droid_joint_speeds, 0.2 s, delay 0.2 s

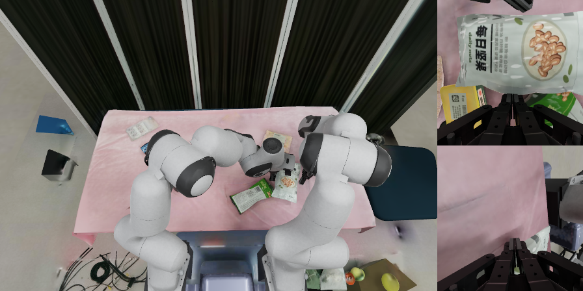R joints -8 19 -14 -128 10 104 33, 339 -357 85, -58 34 -74, -74 16 65, 1. L joints -25 23 -24 -127 21 161 -9, 374 -225 89, 12 -20 -97, -97 19 -16, 1. Camera -148 16 1190, 52 2 -85, 3 -100 -1

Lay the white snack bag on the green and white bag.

[0.10, -0.21, 0.10, -0.32, 0.18, 0.16, 0.19, 1.00, 0.42, -0.26, -0.34, -0.40, -0.36, 0.13, 0.50, 1.00]
